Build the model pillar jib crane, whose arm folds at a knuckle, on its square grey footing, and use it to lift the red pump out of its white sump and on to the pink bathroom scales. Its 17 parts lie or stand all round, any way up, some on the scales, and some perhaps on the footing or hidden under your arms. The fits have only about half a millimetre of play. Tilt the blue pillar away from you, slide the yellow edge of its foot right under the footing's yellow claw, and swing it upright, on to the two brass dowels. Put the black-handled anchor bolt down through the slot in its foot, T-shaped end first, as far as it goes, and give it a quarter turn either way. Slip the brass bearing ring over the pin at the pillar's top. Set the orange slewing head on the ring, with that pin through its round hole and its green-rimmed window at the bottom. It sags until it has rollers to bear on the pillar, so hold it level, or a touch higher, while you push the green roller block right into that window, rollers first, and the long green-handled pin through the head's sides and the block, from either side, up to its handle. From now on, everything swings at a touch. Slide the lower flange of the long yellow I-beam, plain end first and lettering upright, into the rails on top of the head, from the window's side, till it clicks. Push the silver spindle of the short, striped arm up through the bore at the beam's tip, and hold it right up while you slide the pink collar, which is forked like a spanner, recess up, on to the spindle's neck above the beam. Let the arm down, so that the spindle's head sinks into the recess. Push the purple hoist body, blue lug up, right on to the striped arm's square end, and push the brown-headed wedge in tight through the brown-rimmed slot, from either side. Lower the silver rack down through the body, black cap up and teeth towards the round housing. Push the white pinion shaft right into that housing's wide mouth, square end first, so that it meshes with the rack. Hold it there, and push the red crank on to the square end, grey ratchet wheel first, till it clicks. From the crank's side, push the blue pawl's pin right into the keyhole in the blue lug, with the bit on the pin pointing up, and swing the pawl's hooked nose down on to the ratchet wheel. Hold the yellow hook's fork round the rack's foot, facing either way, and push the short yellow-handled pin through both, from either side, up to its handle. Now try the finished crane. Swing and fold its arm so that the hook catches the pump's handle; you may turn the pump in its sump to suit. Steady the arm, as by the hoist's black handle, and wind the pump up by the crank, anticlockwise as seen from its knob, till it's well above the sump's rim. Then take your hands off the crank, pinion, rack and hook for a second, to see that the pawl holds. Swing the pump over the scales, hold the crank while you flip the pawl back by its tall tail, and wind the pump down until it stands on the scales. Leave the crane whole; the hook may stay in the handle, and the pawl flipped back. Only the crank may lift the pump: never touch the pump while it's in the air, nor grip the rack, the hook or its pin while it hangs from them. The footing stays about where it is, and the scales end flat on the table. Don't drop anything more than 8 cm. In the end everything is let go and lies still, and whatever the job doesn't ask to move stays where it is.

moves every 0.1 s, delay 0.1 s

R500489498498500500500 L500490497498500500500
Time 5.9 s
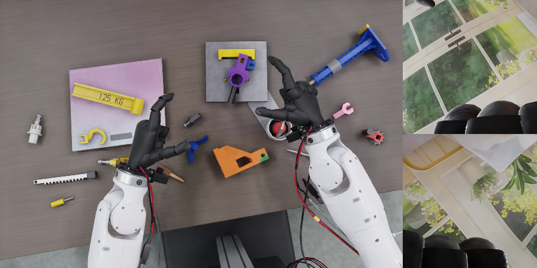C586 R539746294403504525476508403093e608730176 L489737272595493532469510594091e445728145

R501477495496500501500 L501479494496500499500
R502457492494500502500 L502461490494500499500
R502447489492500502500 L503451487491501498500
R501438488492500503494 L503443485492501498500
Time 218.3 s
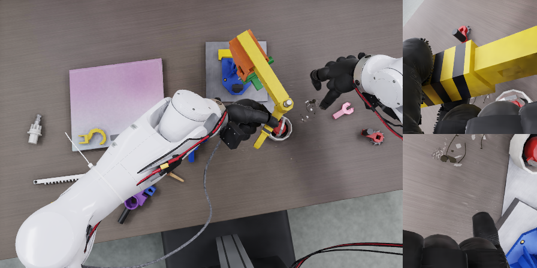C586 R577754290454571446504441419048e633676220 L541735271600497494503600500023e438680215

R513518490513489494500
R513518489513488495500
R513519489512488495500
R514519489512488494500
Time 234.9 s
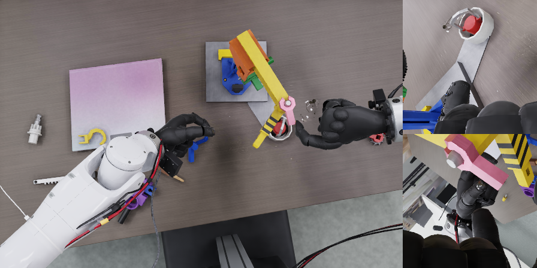C586 R556712269459590488591541495041e645661204 L503744265599509513488597522042e413676191

R505503500497504505500 L483508484504497503500
R505503500497505505505 L483509484504497503506
R505501500495507507505 L477511482505496504506
R507503499494508507500 L472514478504496505500
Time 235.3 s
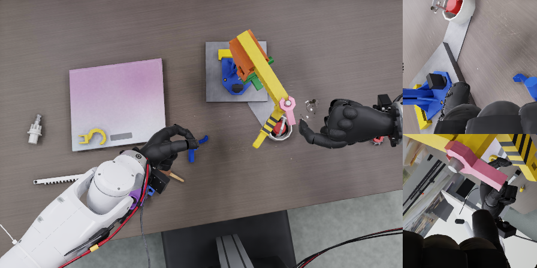C586 R558713269449585486586549485044e647663201 L493748259597513520481594529046e407675181

R505503499496505505500 L483509484503498504500
R504503499496505505500 L484509484503497504500
R504502500495507506500 L479511482504497504500
R506504499494507507500 L473515477503497505500
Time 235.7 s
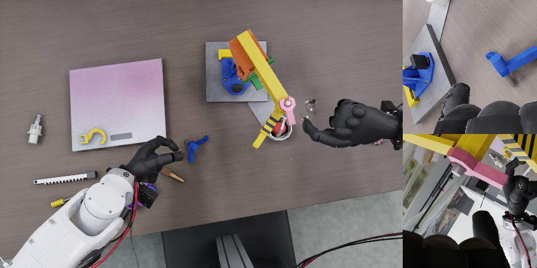C586 R560713269440579485579555474045e648664199 L484752253595518525474591533047e404674172

R504503499495505504500 L482510484502498504500
R504503499495505504500 L484510484502498503500
R504501500494507506500 L479512482504498504500
R505503499493508506500 L473517478503497506500
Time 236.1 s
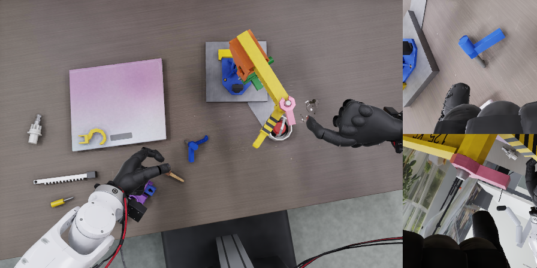C586 R561713269433572485572559463045e649665196 L475756246593523529467587537047e402672164

R504503499496505504500 L483511484501498504500
R503503498496505504500 L484511484501498503500
R503502499494507505500 L480513482503498505500
R504504499492508505500 L474517477502498506500
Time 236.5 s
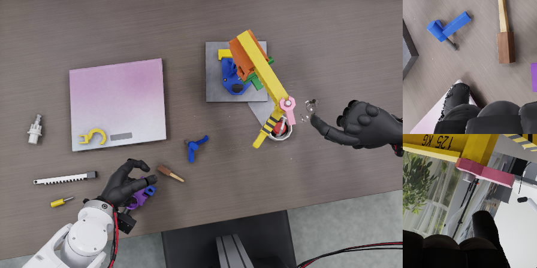C586 R563714269426566486563561452045e650665193 L466762240590528533460583539047e401670158

R503503499495505503500 L484511484501499503500
R503503498495505503500 L483512484501499503500
R503501499494507505500 L479514482503499505500
R503503498492508505500 L473519477502498506500
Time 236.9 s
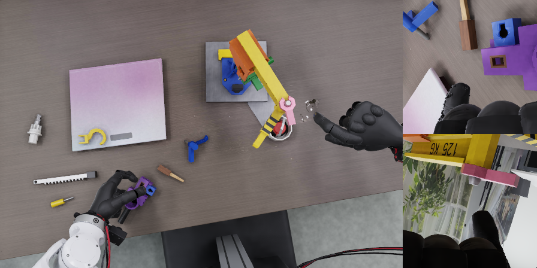C586 R564714269420559488554560441045e650666191 L459766233588532535455579541047e401669153

R502503498495505503500 L483513483500499504500
R502502498495505503500 L482514484500499504500
R502501499492508505500 L479515482502499505500
R503503498491508505500 L474520476501499505500
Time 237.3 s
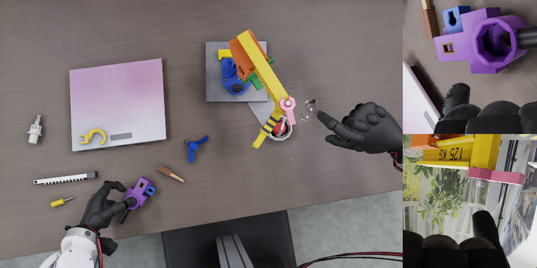C586 R565714269416553491544558431045e651666188 L450772226585537537449575542047e401668149

R501503498495504503500 L485512485
R502502499493506503500 L486511487500499503500
R502502499489510506500 L485512486501500504500
R502503497486512507500 L489511488
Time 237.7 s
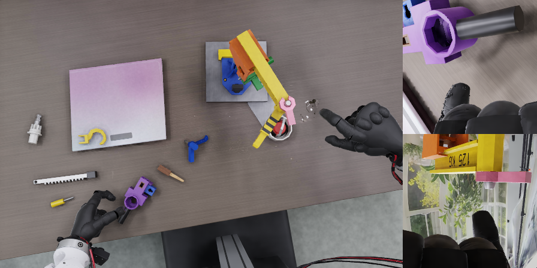C586 R566715270411546494532552421045e652666185 L443777220583540538445572543047e401668148

R502503496485511507500 L496504495
R501502496486510506500
R501502497486511506500
R500502497485510506500
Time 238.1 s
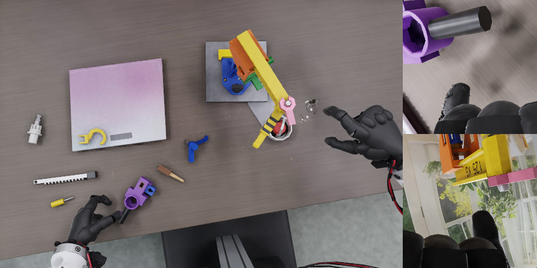C586 R567716269407536501513536408046e652666180 L441779218582542538444571543047e401668148

R500502496485509506500
R499501497485509506500
R499500498485509505500
R498499498485509505500
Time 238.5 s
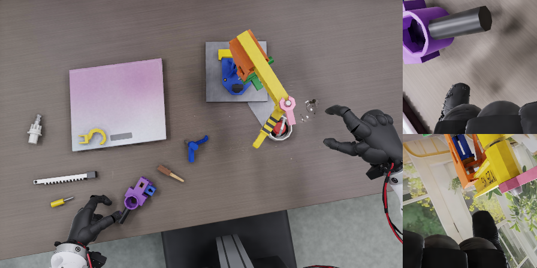C586 R568718268404528508496514401046e653666176 L441779218582542538444571543047e401668148

R498497498485509506500
R497497498484508506500e500495497
R497498499485507506500e500495499
R496500497484506505500
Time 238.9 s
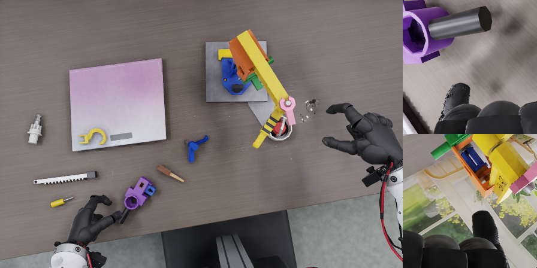C586 R568718268404522515482489402046e653665173 L441779218582542538444571543047e401668148

R496500497484506505500
R496496499485506506500
R496497499484506506500
R496497500484506506500
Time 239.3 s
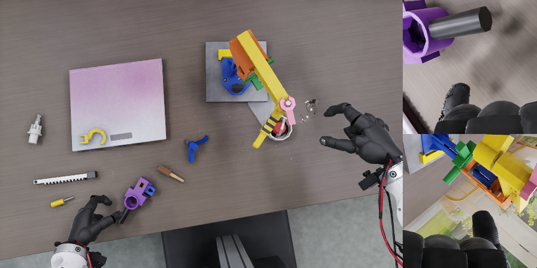C586 R567719267404518520475462411046e653665173 L441779218582542538444571543047e401668148

R495497500485505506500
R495497499485504506500
R494498499484504506500
R495498501484504506500
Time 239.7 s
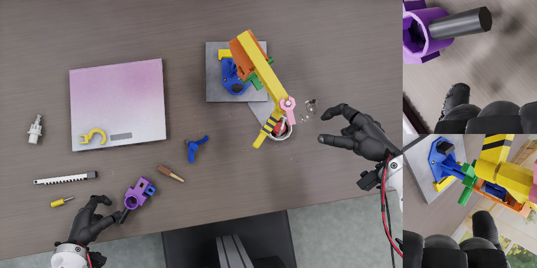C586 R565720266404514524473439426046e653665175 L441779218582542538444571543047e401668148

R495497501484504507500
R495497501484504507500
R495498500484504507500
R495498500484503507500
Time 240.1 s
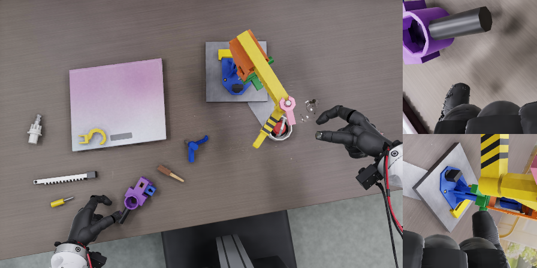C586 R563720265404510527476419446046e652665179 L441779218582542538444571543047e401668148

R495499501484503507500
R494499501485503508500
R494499500485503508500
R494499500484503508500
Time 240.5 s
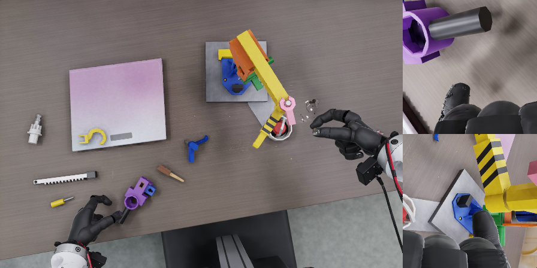C586 R561720265405506530484406469046e652665184 L441779218582542538444571543047e401668148

R493499501485502509500
R496499501491501505500
R496500500492501504500
R494500499490501506500
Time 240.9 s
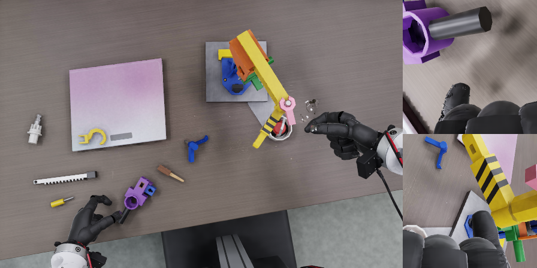C586 R558720264405502532493401487046e651665188 L441779218582542538444571543047e401668148

R494501499490501506500
R497502499494501503500
hold
hold
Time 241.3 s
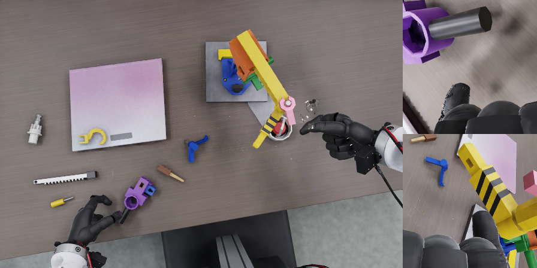C586 R556720264406500534500400498046e650665191 L441779218582542538444571543047e401668148

hold
L502507494500500500480
L505513487499500499480
L510516486498500499492
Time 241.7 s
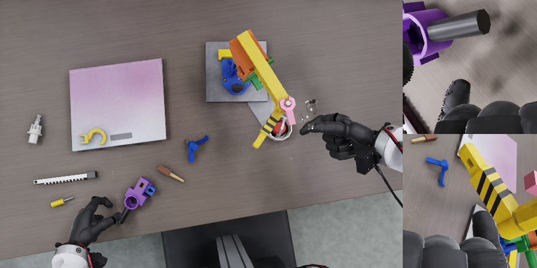C586 R556720264406500534500400498046e650665191 L442780217582542539444571543033e401669149

L512515492
L511511497
L508508499
L504506500500500500491
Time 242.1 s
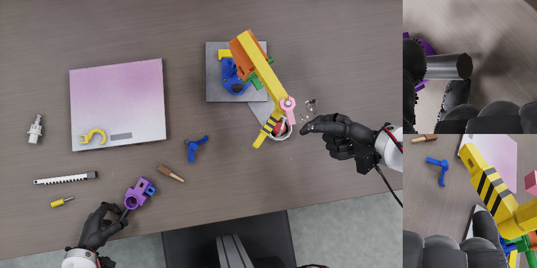C586 R557721264406500534500400498046e650665191 L446785214583542538444572542028e402672152

L502505500500500500491
L499504500500500501493
L499502500
hold
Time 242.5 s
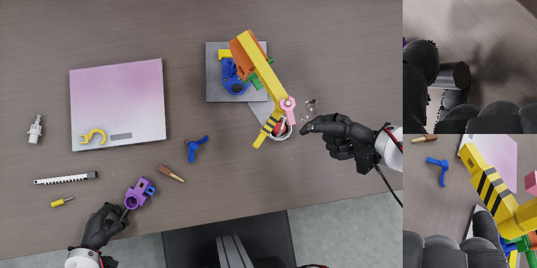C586 R557721264406500534500400498046e650665191 L447787214582542538444571542018e402673154

hold
hold
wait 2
L500500500500500500484
L500500500500500500484
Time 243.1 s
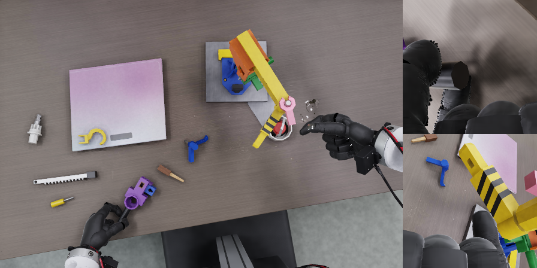C586 R557721264406500534500400498046e650665191 L447787214582542538444571542015e402673154

L500500500500500500489
L500500500500500500489
L500500500500500500489
L500497500
L500494500
L500488501
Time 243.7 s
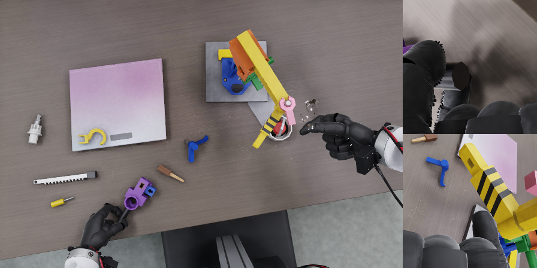C586 R557721264406500534500400498046e650665191 L447787213582542538444571542013e402673153

L501482502
L501477503
L501474503
L501482504
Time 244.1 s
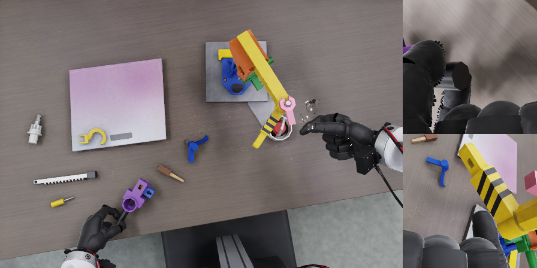C586 R557721264406500534500400498046e650665191 L447780213582543538444571542013e402669148

L501492504
L502497502
L501498501
L501498502
L500498502
L500498501
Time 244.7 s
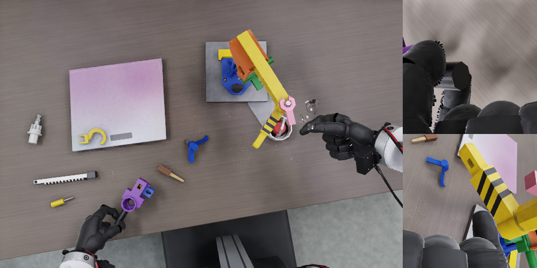C586 R557721264406500534500400498046e650665191 L447777213582542538444571542013e402667146

hold
hold
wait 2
R499503491500500500493
R498506483500500500493
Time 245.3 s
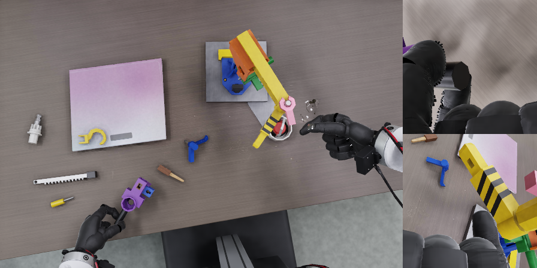C586 R556721264406500534500400498045e650665190 L447777214582542538444571542013e402666145

R495511477
R494513476
R490517481501500500500
R487520488
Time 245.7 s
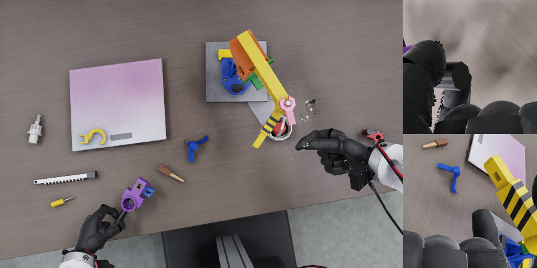C586 R554725256406499534500400497041e651665188 L447777214582542538444571542013e402666145

R484520500
R484519511
R486515520
R487513522
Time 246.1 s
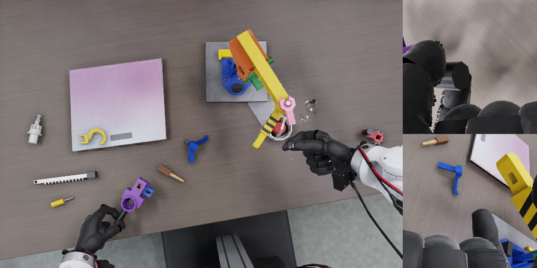C586 R548732257406499534500400497041e649666195 L447777214582542538444571542013e402666145

R488509522
R489507519
R491504516
R491501511
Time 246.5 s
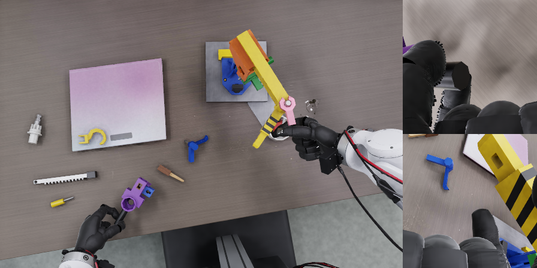C586 R543736265406499534500400497041e645667205 L447777214582542538444571542013e402666145

R490499507
R491499505
R492499504
R494499504
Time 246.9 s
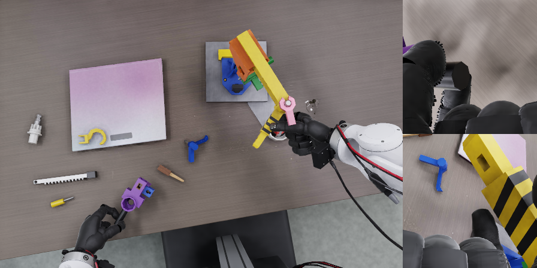C586 R540736267406500534500400497041e642667209 L447777214582542538444571542013e402666145

R494499504
R494499504e498505503
R494499504e498505503
R496498503501500500491
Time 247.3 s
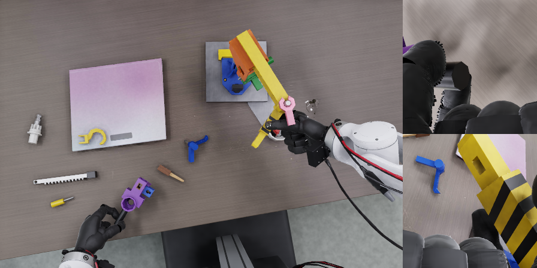C586 R537736268406500534499400497041e641668211 L447777214582542538444571542013e402666145

R499498503501500499491
R500497502
R499497502
R499497502
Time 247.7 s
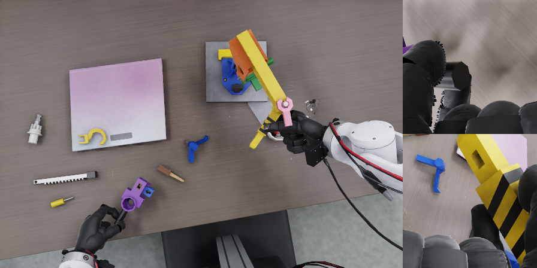C586 R537737268406501533498400497031e641669212 L447777214582542538444571542013e402666145

R499497502
R499497502
R499498501
R500498501
hold
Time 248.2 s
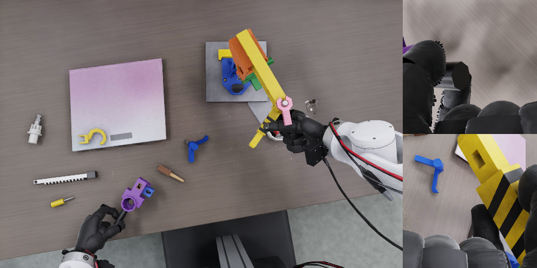C586 R537736268406500533498400497031e641669212 L447777214582542538444571542013e402666145

hold
R500500500500501501494
R500500500500501501494
hold
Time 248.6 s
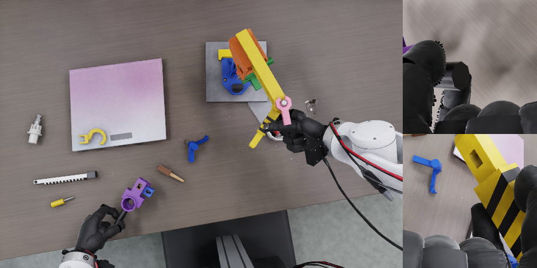C586 R537736269406500534499400497027e641669211 L447777214582542538444571542013e402666145

hold
hold
hold
R500501500500500500476
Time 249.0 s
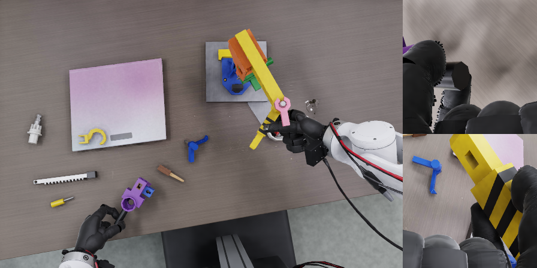C586 R537736269406500534499400497026e641669211 L447777214582542538444571542013e402666145

R500500500500500500476
R500500500500500500480
R500500500500500500480
R500500500500500500480
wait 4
L509495502496500494490
L517489504492501489490
